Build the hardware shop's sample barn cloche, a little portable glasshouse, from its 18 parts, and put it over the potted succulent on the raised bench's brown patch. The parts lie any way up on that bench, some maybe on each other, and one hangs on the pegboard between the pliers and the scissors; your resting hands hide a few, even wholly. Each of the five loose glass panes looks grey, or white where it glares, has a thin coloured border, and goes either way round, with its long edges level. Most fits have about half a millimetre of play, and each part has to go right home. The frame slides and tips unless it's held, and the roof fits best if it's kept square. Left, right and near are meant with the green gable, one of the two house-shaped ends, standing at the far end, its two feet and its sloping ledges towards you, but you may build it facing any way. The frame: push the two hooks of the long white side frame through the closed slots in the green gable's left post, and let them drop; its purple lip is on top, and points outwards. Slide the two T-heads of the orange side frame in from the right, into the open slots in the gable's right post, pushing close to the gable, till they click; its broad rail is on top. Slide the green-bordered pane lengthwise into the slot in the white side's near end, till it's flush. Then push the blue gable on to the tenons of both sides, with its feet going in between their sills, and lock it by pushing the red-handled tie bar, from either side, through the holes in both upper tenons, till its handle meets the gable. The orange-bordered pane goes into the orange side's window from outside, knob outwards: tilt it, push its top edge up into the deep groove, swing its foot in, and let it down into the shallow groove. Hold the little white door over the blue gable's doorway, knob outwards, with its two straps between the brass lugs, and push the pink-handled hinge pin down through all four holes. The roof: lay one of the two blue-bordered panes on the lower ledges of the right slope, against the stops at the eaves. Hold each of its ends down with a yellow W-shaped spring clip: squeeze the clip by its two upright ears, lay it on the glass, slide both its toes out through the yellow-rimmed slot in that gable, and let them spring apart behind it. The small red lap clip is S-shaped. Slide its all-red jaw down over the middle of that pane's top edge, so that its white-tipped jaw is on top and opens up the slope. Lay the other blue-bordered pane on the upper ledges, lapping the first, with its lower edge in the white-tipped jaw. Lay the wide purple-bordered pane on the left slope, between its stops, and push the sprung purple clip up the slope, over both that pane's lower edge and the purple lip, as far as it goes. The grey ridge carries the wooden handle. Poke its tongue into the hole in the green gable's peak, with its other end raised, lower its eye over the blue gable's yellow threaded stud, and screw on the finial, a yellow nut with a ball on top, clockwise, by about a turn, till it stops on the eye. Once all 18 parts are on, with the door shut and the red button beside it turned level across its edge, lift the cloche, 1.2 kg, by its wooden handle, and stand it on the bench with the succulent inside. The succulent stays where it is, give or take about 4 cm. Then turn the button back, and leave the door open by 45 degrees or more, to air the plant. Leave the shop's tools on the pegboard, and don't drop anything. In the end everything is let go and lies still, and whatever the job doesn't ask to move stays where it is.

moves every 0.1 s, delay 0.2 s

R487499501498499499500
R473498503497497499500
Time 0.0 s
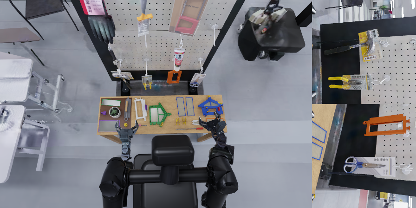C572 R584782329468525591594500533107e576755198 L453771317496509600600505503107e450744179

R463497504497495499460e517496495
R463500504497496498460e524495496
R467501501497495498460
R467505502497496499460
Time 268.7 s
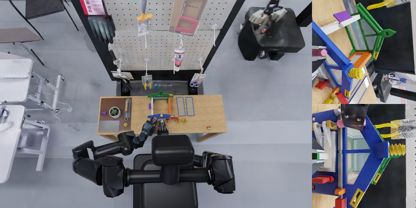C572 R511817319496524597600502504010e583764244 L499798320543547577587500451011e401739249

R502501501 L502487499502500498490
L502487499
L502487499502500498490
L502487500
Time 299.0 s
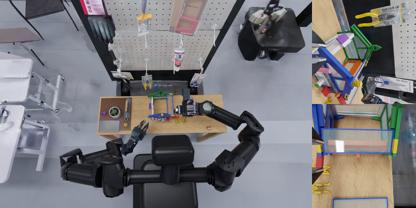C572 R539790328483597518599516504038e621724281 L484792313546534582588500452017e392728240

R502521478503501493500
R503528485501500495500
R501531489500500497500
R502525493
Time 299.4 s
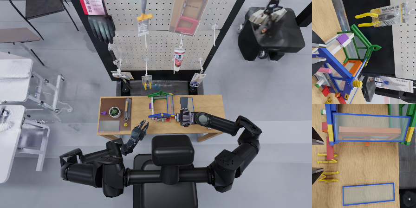C572 R541798321496597525600504503038e621728277 L484792313546534582588500452017e392728240

R501521495500500498500
R501519498
R500517496
R501512497
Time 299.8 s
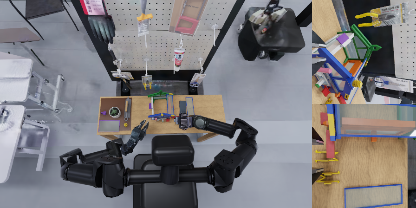C572 R542808320499597526600501503038e619731276 L484792313546534582588500452017e392728240

R501510499
R501509500
R500509500
R500509499
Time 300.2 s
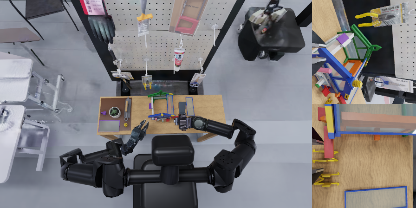C572 R542811320499597526600501502038e618733276 L484792313546534582588500452017e392728240

R500508499
R501508499e498499504
R501506499e499498504
R501502499
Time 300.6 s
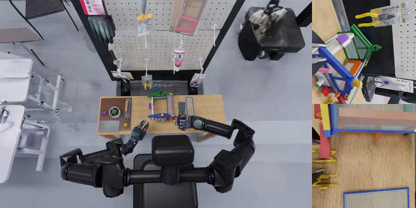C572 R542814320498597526600501502038e617733276 L484792313546534582588500452017e392728240

hold
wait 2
R500507500
R499511501
R500510501
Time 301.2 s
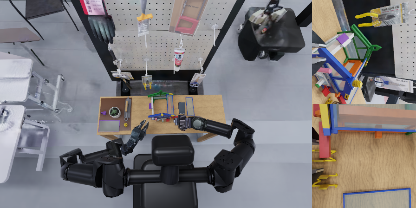C572 R542816321499597526600501503038e617733277 L484792313546534582588500452017e392728240

R500509500
R500509501
R500508500
R501507500
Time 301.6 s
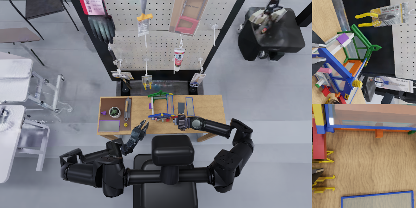C572 R541819321499597526600501503038e616734277 L484792313546534582588500452017e392728240

R501508501
R501508501
R500505499
R500502499
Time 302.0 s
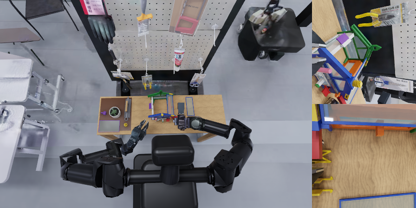C572 R542821322499597526600501502038e615735277 L484792313546534582588500452017e392728240

R500501499500500499462
R501501499500500499462
R500501499500500500476
R501501499500500500487
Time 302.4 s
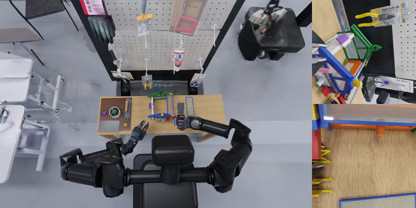C572 R541822322499597526600500502013e614735277 L484792313546534582588500452017e392728240

R501501499500500500487
R501501499500500500487
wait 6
R500495492
R500489485
R498485488
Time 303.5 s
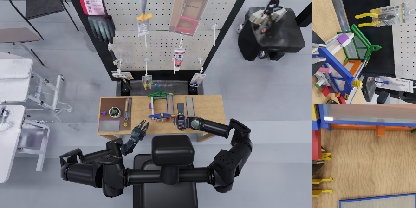C572 R542821321500597526600500502013e615735277 L484792313546534582588500452017e392728240

R497484493
R497476498
R497469501
R497455504501500503490
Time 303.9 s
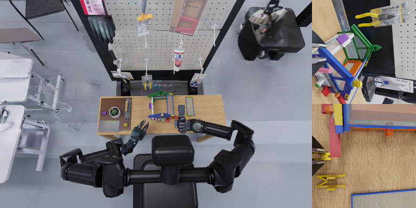C572 R542815315500597525600499502013e618733275 L484792313546534582588500452017e392728240

R497445503501500503490
R497442505502500503490
R495443504502499504490
R494454508502499507490
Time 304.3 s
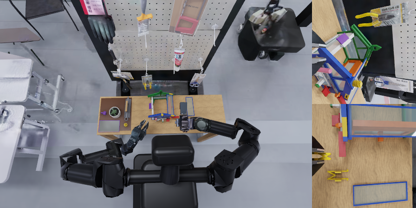C572 R542796315497597524600502502013e623727275 L484792313546534582588500452017e392728240

R493465512502499510490
R492475517501499513490
R490480521502499516490
R492491527502500517490
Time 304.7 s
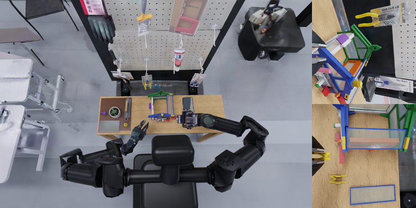C572 R538782318483596523599517504013e627721275 L484792313546534582588500452017e392728240

R492500530501500518490
R494510529500500515490
R495515527500500512490
R495521521500500508490
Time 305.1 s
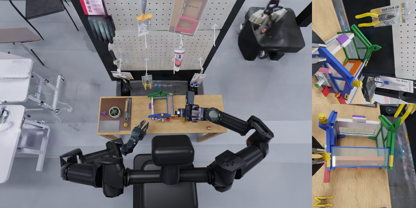C572 R534782328459588523591541505013e628720274 L484792313546534582588500452017e392728240

R498522515500500505490
R498517508500500503490
R498514507
R496513506500500502490
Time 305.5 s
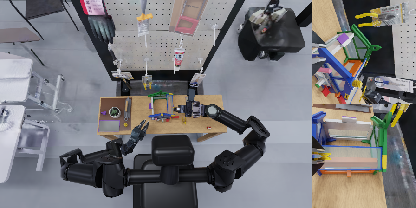C572 R533790335451584523587549505013e626722275 L484792313546534582588500452017e392728240

R497511504
R499507503
R496505502
R495505501
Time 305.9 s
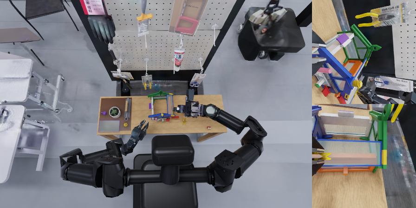C572 R532795336450584523586550505013e624724276 L484792313546534582588500452017e392728240

R495505501
R495505502
R495505502
R496504501
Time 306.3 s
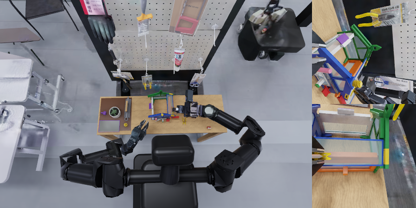C572 R531798336450584523586550505013e623726277 L484792313546534582588500452017e392728240

R497501501
R498499501
R498498501
R498498501
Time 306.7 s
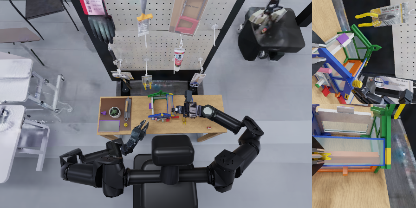C572 R530799336450584523586550505013e622727277 L484792313546534582588500452017e392728240

R498498502
R498498501
R498498501
R499498501
R499498501
R499498501
R498498501
R498498501
R499498502
R498499500
R497500498
R498500495
R499500494
R499500494
R499500494
R499500493
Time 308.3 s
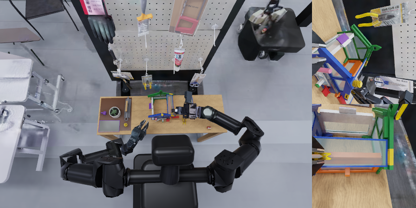C572 R530799334450583523586551505013e623727276 L484792313546534582588500452017e392728240

R499500493
R499499496
R499499498
hold
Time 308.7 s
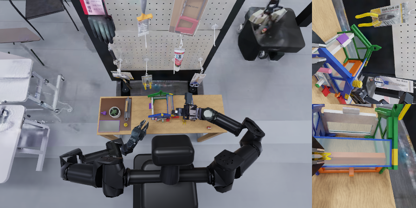C572 R530799332450583523586551505013e624727275 L484792313546534582588500452017e392728240

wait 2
R499500500500500500522
R499500500500500500522
R499500500500500500517
R499499501500500500505
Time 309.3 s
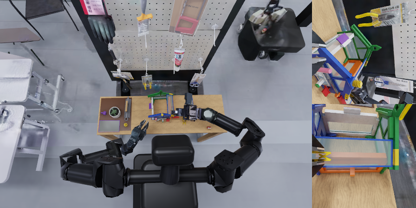C572 R530799332450584523586550505030e624727274 L484792313546534582588500452017e392728240

hold
hold
hold
hold
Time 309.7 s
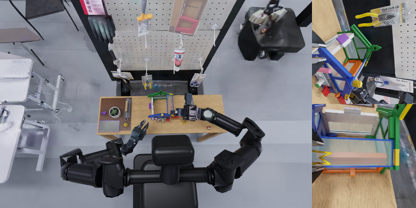C572 R530799332450584523586550505034e624726274 L484792313546534582588500452017e392728240

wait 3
R505491498
R510483495
R512482496501500499500
R510486496502500498500
R508492496502500497500
R508495496503501496500
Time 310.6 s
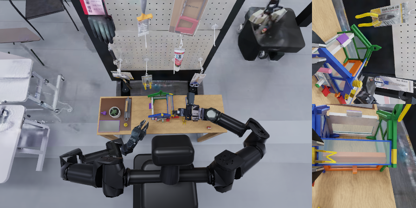C572 R534793330451584523587549505034e627723272 L484792313546534582588500452017e392728240

R511498494504502493500
R513502490504502491500
R515508487506502489500
R518513484507502486500
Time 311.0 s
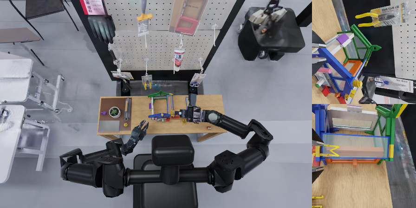C572 R540793328463587531593537505034e630722269 L484792313546534582588500452017e392728240

R519518481506502485500
R519521482506503485500
R517524483506503487500
R513524484505502489500
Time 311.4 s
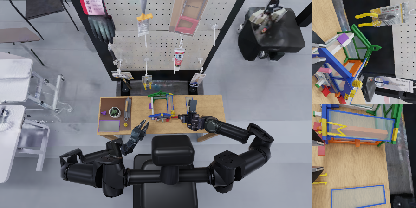C572 R548799324482589542598517504034e631723266 L484792313546534582588500452017e392728240

R507516488502501493500
R505513491501500496500
R508513495503501495500
R505511495501501496500e497509494
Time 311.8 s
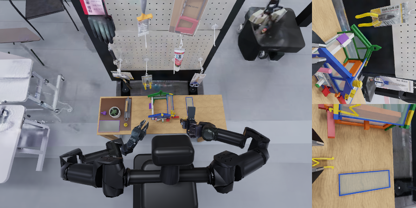C572 R552806320493588548600506503034e630727263 L484792313546534582588500452017e392728240

R502510497500500498500e496509495
R503509503501501498500
R502508501
R500506502
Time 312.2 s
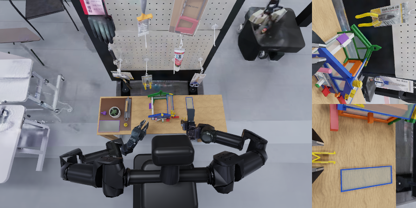C572 R554810319498587549600501502034e629729262 L484792313546534582588500452017e392728240

R501507503
R501507503
R500507503
R500507503
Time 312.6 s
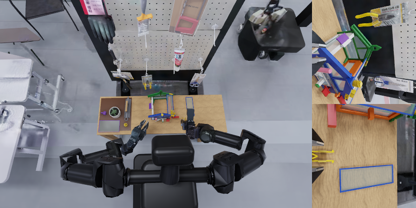C572 R555813320499587549600501502034e628731262 L484792313546534582588500452017e392728240

R500506502
R500503500
hold
hold
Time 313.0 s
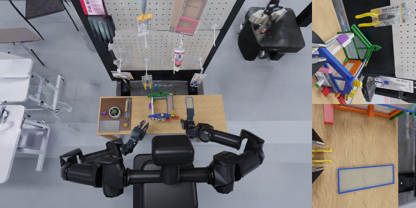C572 R555815321499587549600501502034e627732263 L484792313546534582588500452017e392728240

hold
R500506502
R500510504
R500509504
R500507503
R500507503
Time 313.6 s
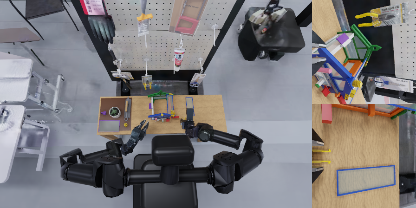C572 R554818323499587549600501502034e626733263 L484792313546534582588500452017e392728240

R501506503
R501506503
R500506503
R500506503
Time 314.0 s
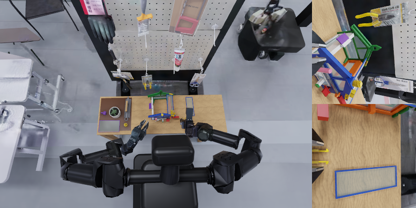C572 R554820324499587549600501502034e625734264 L484792313546534582588500452017e392728240

R500503502
hold
R500500501501500500465
R500500501501500500465
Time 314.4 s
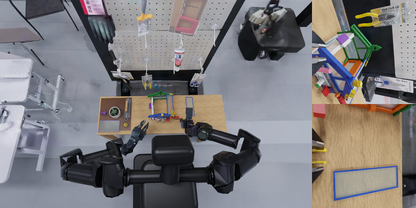C572 R554821324499587549600501502034e624735264 L484792313546534582588500452017e392728240

R500501499500500500479
R500501499500500500487
R500501499500500500487
R500501499499500500487
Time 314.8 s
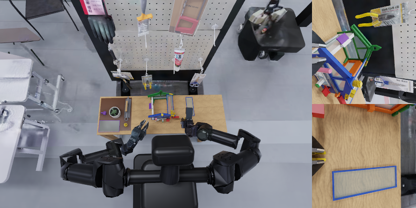C572 R554821325499587550600501502013e624735264 L484792313546534582588500452017e392728240

hold
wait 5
R500490500
R500480500
R498474507502500501490
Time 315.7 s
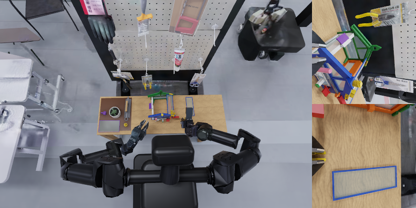C572 R554819324499588548600500502013e625734264 L484792313546534582588500452017e392728240

R497476511502500503490
R493475517501499505490
R491473523502499507490
R485466535503500511490
